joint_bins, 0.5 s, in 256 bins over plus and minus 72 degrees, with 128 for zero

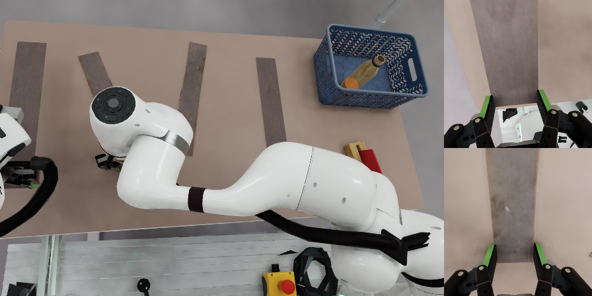R joints 47 56 24 -55 -21 108 50, 388 263 9, 1 -1 -100, 36 -93 1, 56. L joints 22 -39 -8 -161 -4 121 21, 313 489 103, 0 0 -100, 2 -100 0, 64. Camera 146 208 857, 31 -21 -93, -5 -98 20

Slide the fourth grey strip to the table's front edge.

122 116 132 106 129 134 125 47 128 128 128 128 128 128 128 71
